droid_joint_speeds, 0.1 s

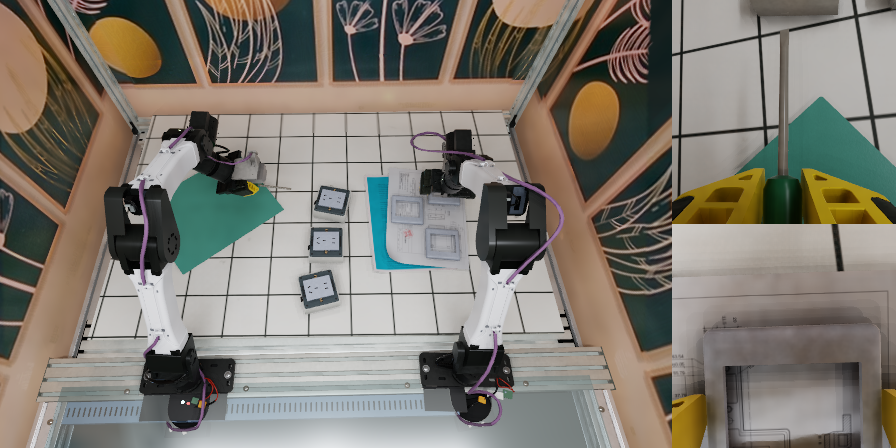R joints 1 119 80 -28 3 5, 471 -327 20, 40 -7 -92, -12 -99 2, 86. L joints -4 123 100 -56 35 92, 448 180 92, 13 -59 -80, -97 9 -23, 18. Camera -142 -20 933, 49 -1 -87, -2 -100 0

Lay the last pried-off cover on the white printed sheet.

[0.01, -0.01, -0.03, 0.04, 0.01, 0.01, 0.13, 0.00, 0.00, 0.00, 0.00, 0.00, 0.00, 1.00]
